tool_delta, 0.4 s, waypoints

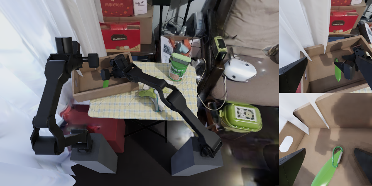R -207 837 625, -77 52 37, 63 53 56, 86. L -276 608 542, 2 64 76, 100 -2 -1, 85. Camera 887, -1 87 50, 100 1 0

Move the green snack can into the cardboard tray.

R517484481503504499500 L500500500500500500500
